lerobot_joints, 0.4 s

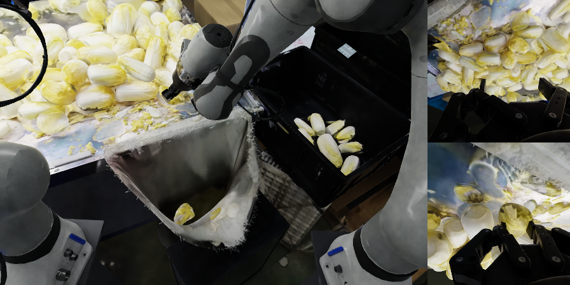R joints 33 34 9 -120 -25 185 12, 487 138 81, 32 43 -85, -80 60 0, 37. L joints 2 -62 10 -160 6 126 6, 350 431 404, 47 1 -88, -2 100 0, 88. Camera -194 -10 710, 62 0 -79, 4 -100 2
{"right_j1.pos": 32.8, "right_j2.pos": 34.2, "right_j3.pos": 9.0, "right_j4.pos": -119.7, "right_j5.pos": -24.8, "right_j6.pos": 185.4, "right_j7.pos": 12.0, "right_grip.pos": 42, "left_j1.pos": 2.4, "left_j2.pos": -62.3, "left_j3.pos": 9.7, "left_j4.pos": -160.3, "left_j5.pos": 5.8, "left_j6.pos": 126.1, "left_j7.pos": 6.4, "left_grip.pos": 100}

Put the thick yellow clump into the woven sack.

{"right_j1.pos": 26.8, "right_j2.pos": 27.0, "right_j3.pos": 16.8, "right_j4.pos": -126.6, "right_j5.pos": -30.2, "right_j6.pos": 178.0, "right_j7.pos": 1.8, "right_grip.pos": 0, "left_j1.pos": 2.4, "left_j2.pos": -62.3, "left_j3.pos": 9.7, "left_j4.pos": -160.3, "left_j5.pos": 5.8, "left_j6.pos": 126.1, "left_j7.pos": 6.4, "left_grip.pos": 100}
